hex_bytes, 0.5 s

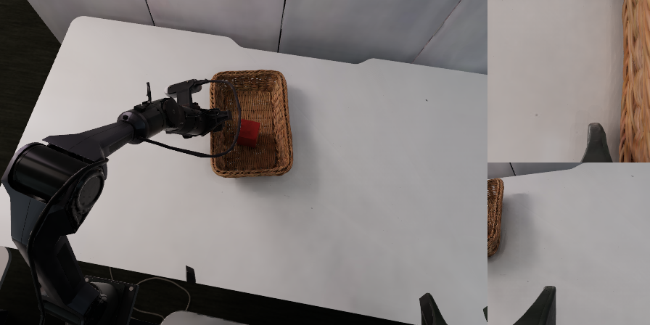R 326 551 -38, 4 51 86, 98 16 -14, 99. L -83 769 371, 33 88 33, 93 -37 5, 53. Camera 833, 0 94 33, 100 0 0

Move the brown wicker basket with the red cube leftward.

8008008008008008000007FA7F68A780080080078E
